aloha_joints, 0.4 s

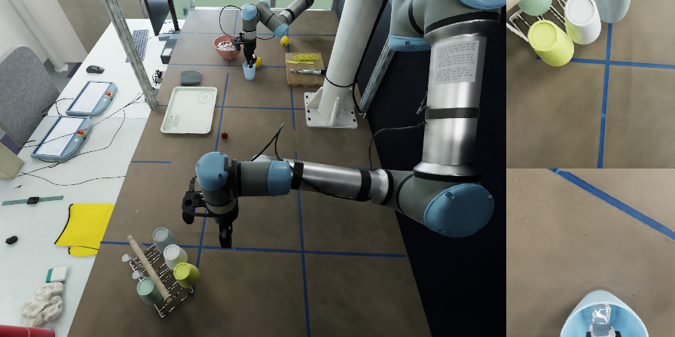R joints 40 -70 104 -87 115 31, 447 -280 85, 0 0 -100, 48 -88 0, 22. L joints -93 -88 -99 -80 -136 0, 466 824 272, -1 0 -100, 5 -100 0, 88. Camera 380 1114 1011, 2 -57 -82, -100 -3 -1
[-1.629, -1.534, -1.733, -1.404, -2.378, 0.009, 1.00, 0.693, -1.219, 1.814, -1.517, 2.012, 0.541, 0.25]

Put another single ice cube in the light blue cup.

[-1.629, -1.534, -1.733, -1.404, -2.378, 0.009, 1.00, 0.678, -1.223, 1.771, -1.466, 2.003, 0.554, 0.42]
